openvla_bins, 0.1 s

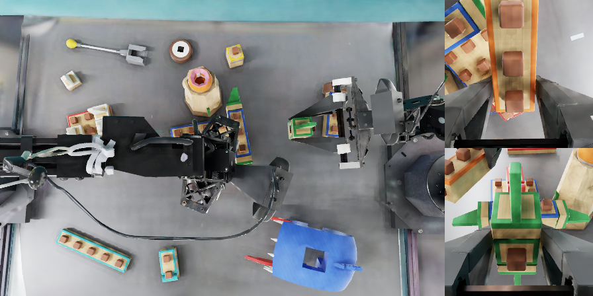R 139 -34 579, -94 9 33, -8 -100 5, 31. L -16 32 595, 4 9 99, -36 93 -7, 31. Camera 721, 0 -12 -99

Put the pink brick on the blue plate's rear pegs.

126 128 128 129 128 129 0 129 125 128 128 127 123 0
